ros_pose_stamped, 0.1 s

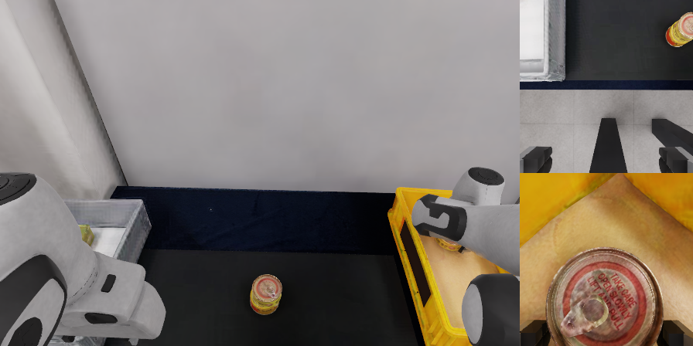R 741 -505 31, 14 -12 -98, -75 -66 -3, 75. L 331 251 308, 0 1 -100, 0 -100 -1, 78. Camera 149 10 762, 77 4 -64, 4 -100 -1
right_pose: {position: {x: 0.7406, y: -0.5050, z: 0.0315}, orientation: {x: 0.907, y: -0.410, z: 0.088, w: 0.024}}
right_gripper: {position: 0.0754}
left_pose: {position: {x: 0.3307, y: 0.2514, z: 0.3083}, orientation: {x: -1.000, y: 0.001, z: -0.001, w: 0.007}}
left_gripper: {position: 0.0778}

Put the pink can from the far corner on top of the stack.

right_pose: {position: {x: 0.7487, y: -0.5113, z: 0.0286}, orientation: {x: 0.908, y: -0.410, z: 0.087, w: 0.022}}
right_gripper: {position: 0.0780}
